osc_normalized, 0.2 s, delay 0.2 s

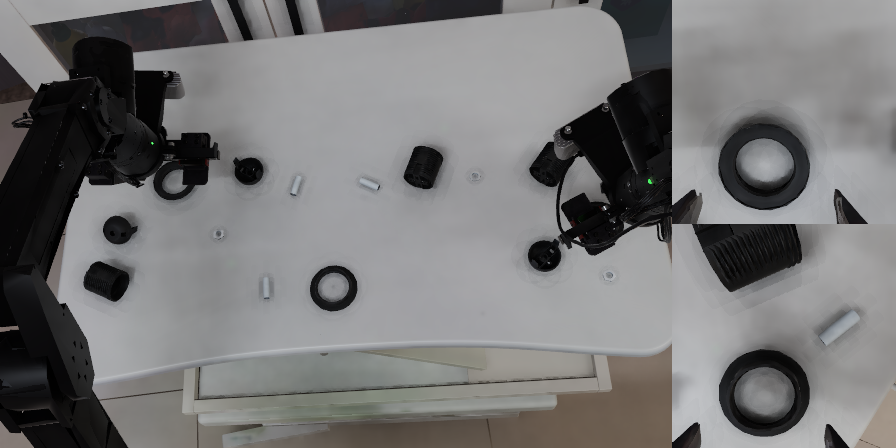R 365 -166 43, 23 12 -97, 50 -87 0, 60. L 429 349 44, 25 0 -97, -2 -100 -1, 69. Camera 0 11 849, 40 14 -90, 5 -99 -13

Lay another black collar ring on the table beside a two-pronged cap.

[0.014, 0.006, -0.028, 0.000, 0.000, 0.000, -0.34, 0.000, 0.000, 0.000, 0.000, 0.000, 0.000, -0.60]
